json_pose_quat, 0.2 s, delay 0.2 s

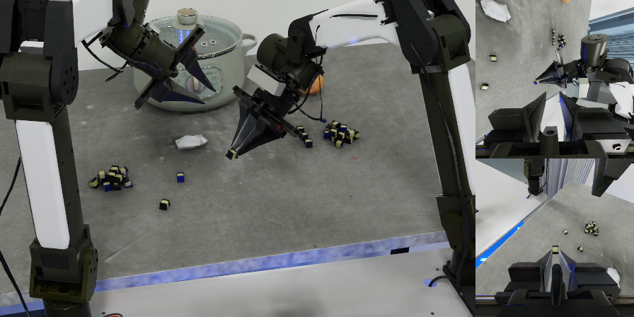R 284 5 101, -29 70 -65, 87 48 12, 12. L 291 62 208, 2 -74 -67, 2 -67 74, 25. Camera -756 208 748, 83 -16 -53, -19 -98 0
{"right": {"position": [0.284, 0.005, 0.101], "rotation": [0.327, -0.441, -0.795, -0.258], "gripper": 0.012}, "left": {"position": [0.291, 0.062, 0.208], "rotation": [0.406, 0.914, 0.010, 0.004], "gripper": 0.025}}

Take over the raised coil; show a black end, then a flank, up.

{"right": {"position": [0.296, -0.011, 0.134], "rotation": [0.376, -0.492, -0.708, -0.341], "gripper": 0.000}, "left": {"position": [0.296, 0.033, 0.191], "rotation": [0.406, 0.914, 0.017, 0.004], "gripper": 0.026}}
